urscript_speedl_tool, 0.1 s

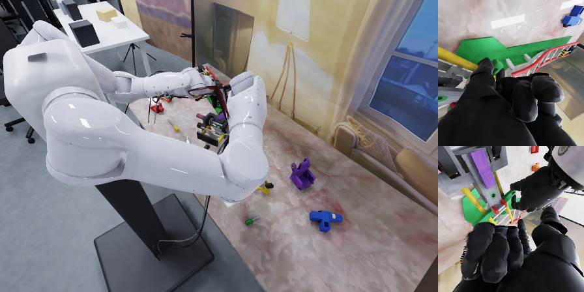R 50 501 755, -72 21 66, -59 -68 -43, 39, tips -21 -126 181, -18 -177 185, -18 -134 104, -4 -136 98, 14 -135 95. L -3 617 808, 20 97 -16, 45 5 89, 14, tips 16 141 191, 14 167 180, 1 131 108, 14 131 99, 30 132 94. Camera 773, 0 75 66, 100 0 0

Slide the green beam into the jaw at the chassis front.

speedl(in_tool([0.075, 0.054, -0.007, 0.06, 0.45, 0.53]), a=5) # right
rq_move(146) # right
set_thumb([0.000, 0.000, 0.000]) # right
set_index([0.000, 0.000, 0.000]) # right
set_middle([0.000, 0.000, 0.000]) # right
set_ring([0.000, 0.000, 0.000]) # right
set_little([0.000, 0.000, 0.000]) # right
speedl(in_tool([0.014, -0.043, -0.031, -0.07, 0.03, -0.22]), a=5) # left
rq_move(255) # left
set_thumb([0.000, 0.000, 0.000]) # left
set_index([0.000, 0.000, 0.000]) # left
set_middle([0.000, 0.000, 0.000]) # left
set_ring([0.000, 0.000, 0.000]) # left
set_little([0.000, 0.000, 0.000]) # left
